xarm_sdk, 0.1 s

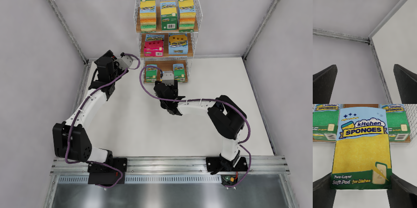R 402 -12 137, 95 -1 -32, -1 -100 2, 68. L 450 284 283, 95 8 -30, -22 -53 -82, 85. Camera -158 15 939, 49 3 -87, 0 -100 -4
right.set_servo_cartesian([401.5, -11.7, 137.4, 176.4, -71.1, 3.0])
right.set_gripper_position(668)
left.set_servo_cartesian([449.7, 284.2, 283.4, -110.3, -29.2, -75.2])
left.set_gripper_position(835)

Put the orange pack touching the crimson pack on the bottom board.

right.set_servo_cartesian([404.6, -9.4, 112.3, 177.8, -71.4, 2.0])
right.set_gripper_position(273)
left.set_servo_cartesian([449.7, 284.3, 283.4, -110.2, -29.1, -75.2])
left.set_gripper_position(848)
